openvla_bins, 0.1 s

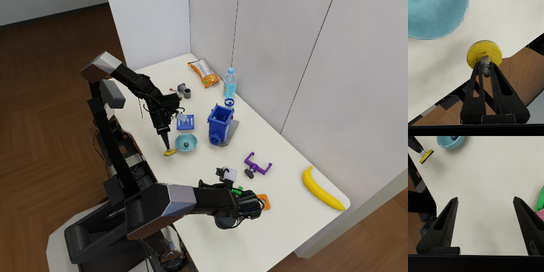R 25 165 801, -16 -25 95, 91 34 24, 74. L -143 37 937, 24 92 31, 24 25 -94, 12. Camera 831, 0 -64 -77

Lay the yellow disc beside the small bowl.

131 136 128 126 140 132 195 122 126 134 139 123 133 0
